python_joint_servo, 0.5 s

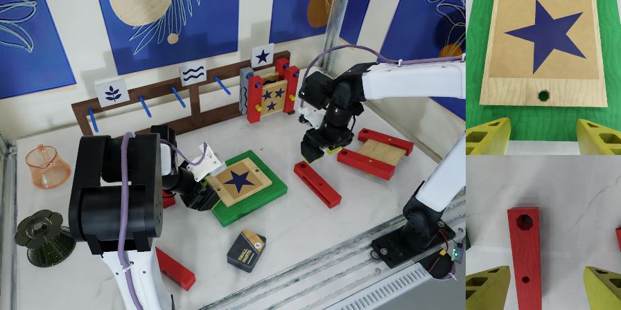R joints 23 86 60 -56 4 17, 265 -208 84, 14 0 -99, 9 -100 1, 57. L joints -20 98 53 -23 35 56, 299 96 46, 9 -63 -77, -99 -15 0, 51. Camera -200 257 693, 65 -29 -70, -41 -91 0
right.servo_j([0.399, 1.503, 1.050, -0.978, 0.067, 0.304])
right.gripper.move(0.057)
left.servo_j([-0.342, 1.703, 0.919, -0.402, 0.603, 0.971])
left.gripper.move(0.051)

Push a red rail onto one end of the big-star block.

right.servo_j([0.466, 1.555, 1.094, -1.090, 0.025, 0.359])
left.gripper.move(0.050)
